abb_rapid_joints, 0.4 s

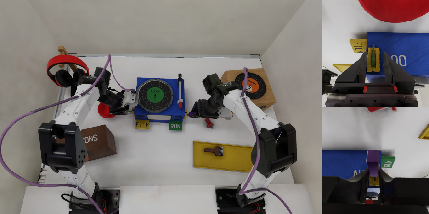R joints 18 111 87 -62 -9 111, 354 -124 86, 0 17 -98, -100 4 0, 18. L joints -5 113 89 -63 40 84, 371 189 97, -2 -65 -76, 100 -2 -1, 31. Camera 35 49 887, 41 -2 -91, -1 -100 2
T_ROB_R: MoveAbsJ [18.2,111.4,86.7,-61.6,-9.3,111.0], vmax, fine, tool0;
T_ROB_R: g_MoveTo 17.9;
T_ROB_L: MoveAbsJ [-5.5,112.7,88.6,-62.7,40.0,84.5], vmax, fine, tool0;
T_ROB_L: g_MoveTo 30.7;

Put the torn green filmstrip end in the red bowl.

T_ROB_R: g_MoveTo 0.0;
T_ROB_L: MoveAbsJ [-7.7,112.2,86.2,-60.2,39.6,82.9], vmax, fine, tool0;
T_ROB_L: g_MoveTo 31.6;
